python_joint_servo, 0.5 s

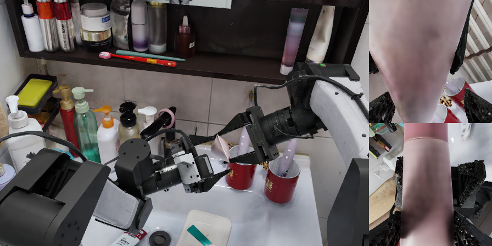R joints 8 90 91 -80 -55 48, 274 -6 283, -1 83 -56, -57 -47 -68, 51. L joints -11 79 20 70 47 36, 300 1 240, 50 -85 13, -58 -45 -68, 70. Camera -252 0 717, 80 11 -59, 16 -99 3
right.servo_j([0.143, 1.578, 1.582, -1.392, -0.963, 0.834])
right.gripper.move(0.051)
left.servo_j([-0.197, 1.380, 0.346, 1.218, 0.823, 0.628])
left.gripper.move(0.070)

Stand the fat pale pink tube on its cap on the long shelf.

right.gripper.move(0.045)
left.servo_j([-0.202, 1.384, 0.381, 1.212, 0.799, 0.633])
left.gripper.move(0.056)
